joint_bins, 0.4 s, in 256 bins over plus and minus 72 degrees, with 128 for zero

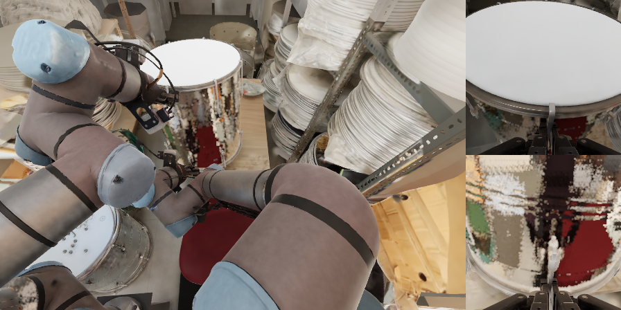R joints 135 -58 108 -160 -132 229, 488 110 96, 65 -30 -69, -26 -95 16, 6. L joints 53 -106 114 -138 -82 159, 514 130 402, 59 -28 -76, -27 -95 14, 6. Camera 68 -1 771, 57 -7 -82, -7 -100 4

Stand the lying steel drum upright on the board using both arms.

128 130 131 120 128 129 0 121 125 134 126 135 126 0
